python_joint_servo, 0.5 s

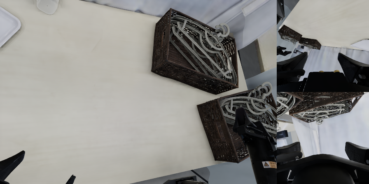R joints -21 26 -26 7 21 5, 216 -364 301, 91 -30 -29, 36 91 19, 99. L joints -88 21 -30 40 64 112, 134 183 246, 60 -56 -57, 51 82 -28, 99. Camera 162 206 684, 26 -45 -85, -8 -89 45
right.servo_j([-0.370, 0.454, -0.448, 0.120, 0.369, 0.093])
right.gripper.move(0.099)
left.servo_j([-1.532, 0.371, -0.523, 0.700, 1.120, 1.950])
left.gripper.move(0.099)

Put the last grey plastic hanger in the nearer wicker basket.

finish()
